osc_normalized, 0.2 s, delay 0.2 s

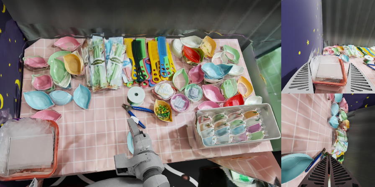R 530 -78 94, 82 13 -55, 54 10 83, 2. L 348 270 252, 92 0 -38, 0 -100 1, 119. Camera 314 -5 941, 36 -14 -92, -12 -99 10

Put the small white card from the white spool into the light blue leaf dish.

[-0.111, -0.014, -0.089, -0.009, 0.047, 0.028, 1.00, 0.000, 0.000, 0.000, 0.000, 0.000, 0.000, -0.98]
